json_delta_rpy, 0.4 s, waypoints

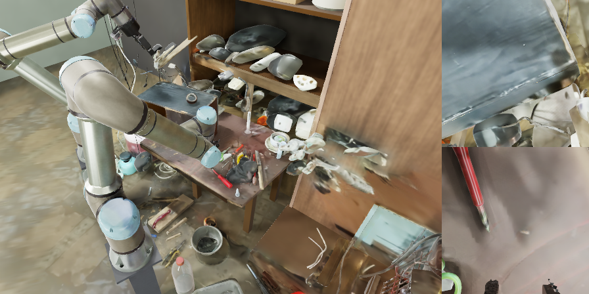R 431 -40 68, 8 29 -95, -98 19 -2, 31. L 377 370 437, 49 1 -87, -3 100 -1, 88. Camera 3 -892 947, 40 64 -65, 86 -52 1

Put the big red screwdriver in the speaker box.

{"right": {"position": {"x": 23.6, "y": -108.6, "z": 7.0}, "rotation": {"roll": 14.6, "pitch": -1.7, "yaw": 18.0}, "grip": 0.34}}
